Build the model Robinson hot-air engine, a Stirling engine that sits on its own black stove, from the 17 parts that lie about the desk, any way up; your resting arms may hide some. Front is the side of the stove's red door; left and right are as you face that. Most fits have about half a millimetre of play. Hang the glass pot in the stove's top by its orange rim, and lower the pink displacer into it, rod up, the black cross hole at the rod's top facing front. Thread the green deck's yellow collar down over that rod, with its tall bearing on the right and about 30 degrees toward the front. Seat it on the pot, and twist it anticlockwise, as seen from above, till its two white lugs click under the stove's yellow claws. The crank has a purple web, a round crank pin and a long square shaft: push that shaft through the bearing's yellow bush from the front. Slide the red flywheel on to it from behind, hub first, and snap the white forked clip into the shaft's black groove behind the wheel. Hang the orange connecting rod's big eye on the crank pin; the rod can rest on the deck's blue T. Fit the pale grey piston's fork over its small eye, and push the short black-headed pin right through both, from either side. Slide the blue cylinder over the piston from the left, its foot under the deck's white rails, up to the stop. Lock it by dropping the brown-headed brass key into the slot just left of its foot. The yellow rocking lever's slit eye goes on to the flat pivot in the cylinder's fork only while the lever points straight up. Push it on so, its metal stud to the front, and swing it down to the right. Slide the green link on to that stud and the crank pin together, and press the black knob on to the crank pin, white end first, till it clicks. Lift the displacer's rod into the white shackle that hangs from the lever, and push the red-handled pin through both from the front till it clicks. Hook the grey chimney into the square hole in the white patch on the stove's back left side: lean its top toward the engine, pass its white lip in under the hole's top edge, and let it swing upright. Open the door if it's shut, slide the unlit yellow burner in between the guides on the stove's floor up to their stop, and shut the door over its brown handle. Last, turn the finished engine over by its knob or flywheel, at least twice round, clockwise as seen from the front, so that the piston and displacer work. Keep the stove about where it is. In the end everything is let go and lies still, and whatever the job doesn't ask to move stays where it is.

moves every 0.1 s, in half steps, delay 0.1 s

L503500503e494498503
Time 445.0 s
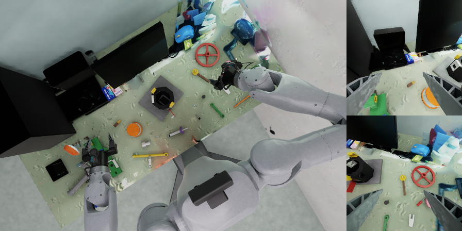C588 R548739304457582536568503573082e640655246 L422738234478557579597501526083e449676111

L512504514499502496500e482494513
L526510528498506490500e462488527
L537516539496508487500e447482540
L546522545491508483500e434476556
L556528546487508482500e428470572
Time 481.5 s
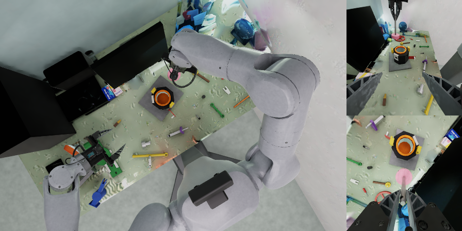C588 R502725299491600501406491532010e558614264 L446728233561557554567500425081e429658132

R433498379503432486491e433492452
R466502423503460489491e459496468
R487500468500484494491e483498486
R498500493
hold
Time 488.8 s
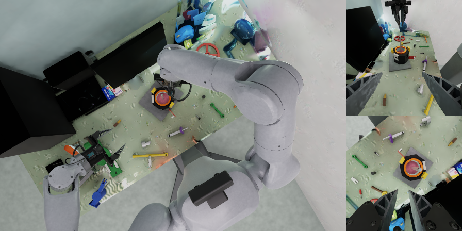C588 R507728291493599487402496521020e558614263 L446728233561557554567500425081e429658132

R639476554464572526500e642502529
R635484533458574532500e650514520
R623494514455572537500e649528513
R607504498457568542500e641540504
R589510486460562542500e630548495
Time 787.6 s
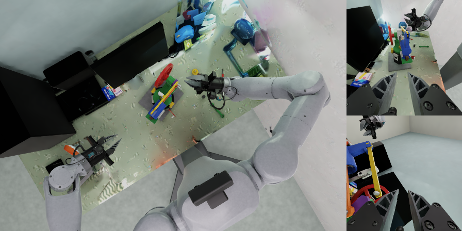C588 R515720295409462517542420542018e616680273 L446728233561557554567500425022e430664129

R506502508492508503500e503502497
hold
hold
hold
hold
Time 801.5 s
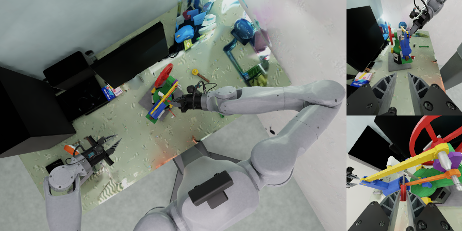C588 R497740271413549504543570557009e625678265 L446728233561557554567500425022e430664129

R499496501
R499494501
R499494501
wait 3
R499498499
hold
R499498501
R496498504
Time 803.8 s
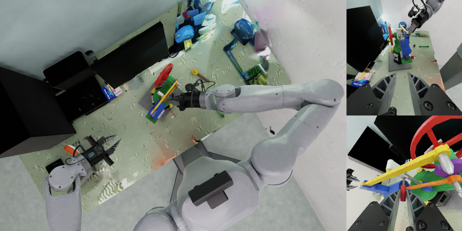C588 R496738272413550504543570557009e624678266 L446728233561557554567500425022e430664129

R497494503500490500492
R496496507500490500492
R494498509500490500492
R493498504500502503492
R494496500500516503492
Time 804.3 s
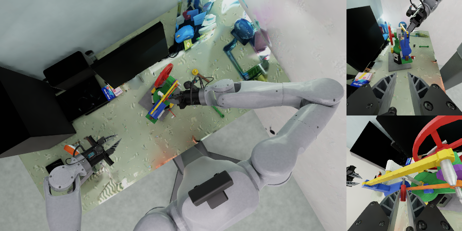C588 R495738273414550499540570559009e624678267 L446728233561557554567500425022e430664129

R496498490499520501492
R496500487500520500492
R500500492499500499492
R503500494497480500492
R503500508501484501492
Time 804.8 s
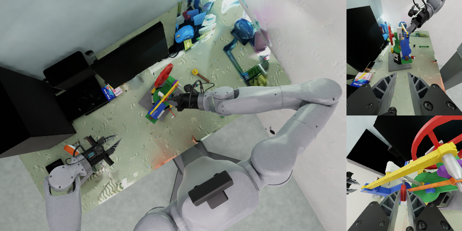C588 R494738272413550503543571556009e623679267 L446728233561557554567500425022e430664129

R497500509501498501492
R494500506500506500492
R494498500
R497498494
R499498496
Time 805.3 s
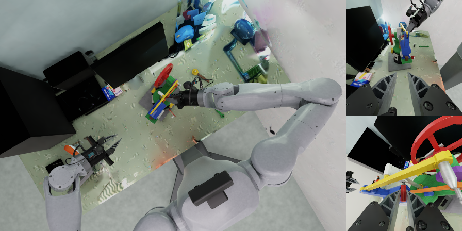C588 R494738274413550504543570557009e623679267 L446728233561557554567500425022e430664129

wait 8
R499502501
R496502504
R493500507
R497500506
R497502506
R496504507
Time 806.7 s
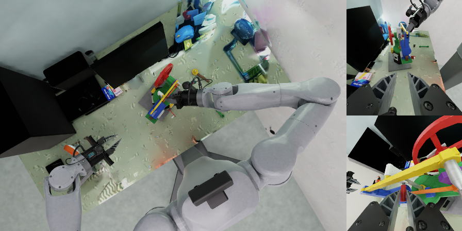C588 R493738274413550504543571556009e622679268 L446728233561557554567500425022e430664129

R494506509
R497506506
R499500507
R499496510501502501492
R497496509
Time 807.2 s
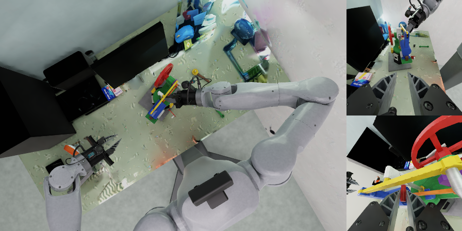C588 R492738275413550504543571556009e622680268 L446728233561557554567500425022e430664129

R499498507
R500498506
R500498506
R500498506
R500498506
R500498506
R499498504
R499500504
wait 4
R500500503500500500514
R500500503500500500508
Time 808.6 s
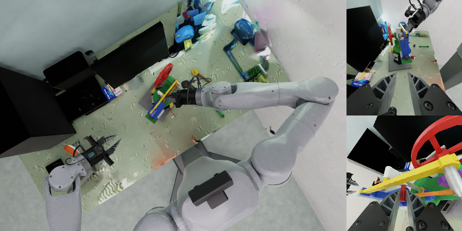C588 R492738276413549505543571556011e621680268 L446728233561557554567500425022e430664129

R501500501501500499505
R501500496
R500500494
R501502493
R501502493
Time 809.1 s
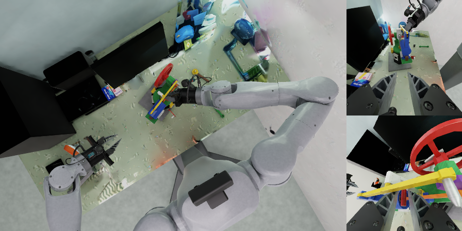C588 R492738277413549506543570557017e622680268 L446728233561557554567500425022e430664129

R501502493
R501502493
R501502493
R501502493
R500502494
R501502496
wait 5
R518492498e518492487
R554474496e549470461
R562470496e554460453
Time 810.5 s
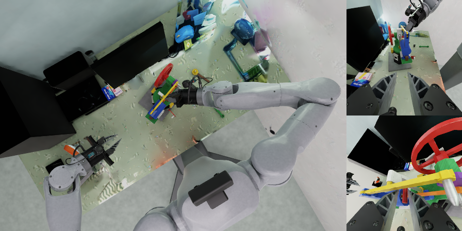C588 R496735275413549504542570557017e624678266 L446728233561557554567500425022e430664129

R540490502e529476473
R513500501
hold
hold
hold
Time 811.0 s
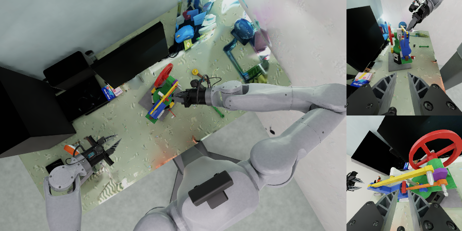C588 R501733275413550505543570557017e629675262 L446728233561557554567500425022e430664129

R506510497500500497500e500500500
R518538493497500486500e499500501
R541574487494500469500e497500503
R562598482495498456500e496502504
R585614479496498446500e496502504
R607618473498496439500e494502506
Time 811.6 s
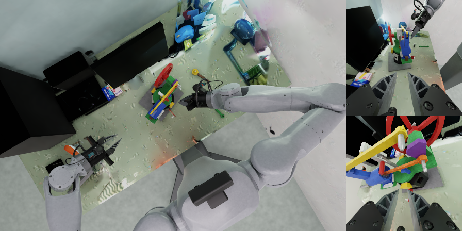C588 R514754271433574502563555555017e629675262 L446728233561557554567500425022e430664129

R623612471498492436500e493500507
R631596474500488436500e493500507
R634576482503486439500e494500506
R624556487505486446500e496498504
R606538494506486456500e496498504
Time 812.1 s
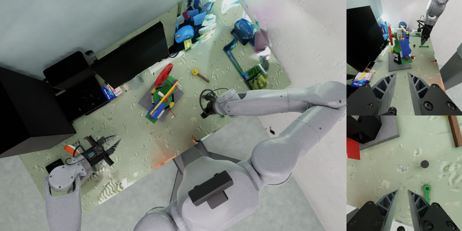C588 R549777264484599499577513563017e628675263 L446728233561557554567500425022e430664129

R581522497504488467500e497498503
R548510502503492480500e497498503
R517504505501498493500e499500501
R501500504
hold
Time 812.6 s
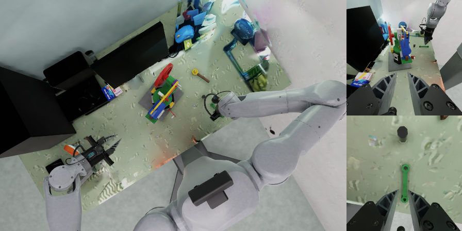C588 R560780264500600501574500568017e627675264 L446728233561557554567500425022e430664129

hold
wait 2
R500508503500500500509
R500514503500500500509
R501514501500500500505
R501514499
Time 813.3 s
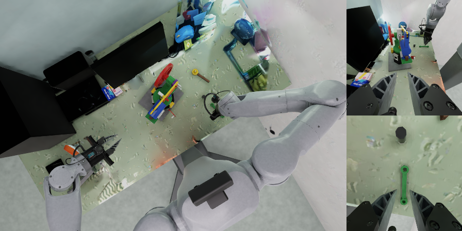C588 R560782264500600501574500568025e627675264 L446728233561557554567500425022e430664129

R501514499
R501512499
R501510499
R500510500
R500510500
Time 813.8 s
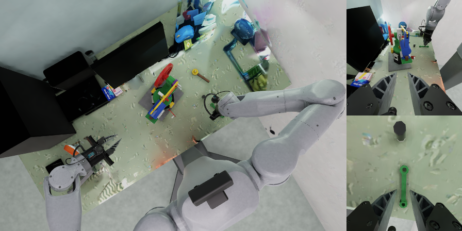C588 R560784264500600501574499568025e626676265 L446728233561557554567500425022e430664129

R500510500
R501510499
R501510499
R501510499
R500510500
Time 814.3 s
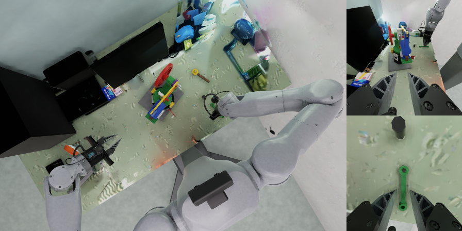C588 R561786264500600501574499568025e625677265 L446728233561557554567500425022e430664129

R500510500
R500510500
R501506499
R500504497
hold
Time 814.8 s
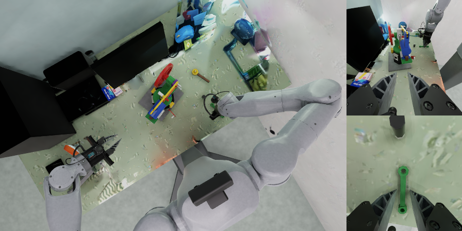C588 R561788264500600501574500568025e625678266 L446728233561557554567500425022e430664129

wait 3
R500500500500500500475
R500500500500500500475
R501502501500500500488
R501502501500500500492
R501500501501500499492
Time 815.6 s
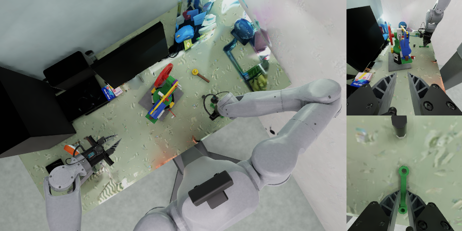C588 R560788264500600500574500568009e625678266 L446728233561557554567500425022e430664129

R501500501501500499492
hold
hold
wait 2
R501482501e507490496
R501448501e518472490
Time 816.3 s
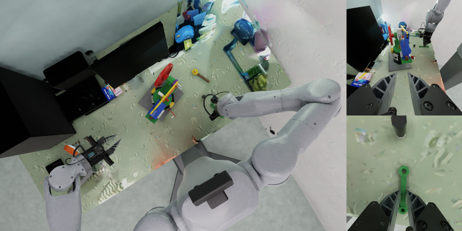C588 R561787264501600501574499568009e625677266 L446728233561557554567500425022e430664129

R497438503e521466487
R493462507e513480490
R494486506
R496496501
hold
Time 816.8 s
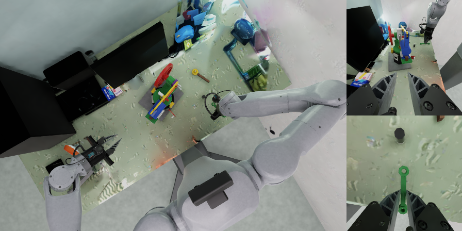C588 R561780264501600501574499568009e628673264 L446728233561557554567500425022e430664129

hold
R500498503e503496497
R507498515504502501492e507492493
R516498535513504501492e511486489
R525496552520504503492e515482484
R529492562524504504492e521478478
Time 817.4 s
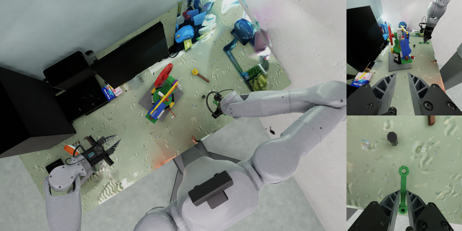C588 R564779270500600509574494567009e630671262 L446728233561557554567500425022e430664129

R532488570528506505492e525478471
R531484574530508507492e528482466
R531480572530506509492e529484459
R528480566533504512492e532490453
R525480555531504514492e533500446
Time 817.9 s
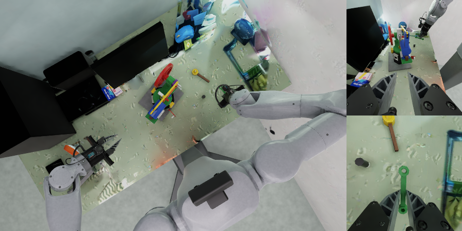C588 R571775289493593536578482561009e636668253 L446728233561557554567500425022e430664129

R506476548531502519492e532514439
R477464553534500528492e530528434
R458464537530498529492e523538439
R441464524530494532492e515546445
R421464510527492535492e509556448
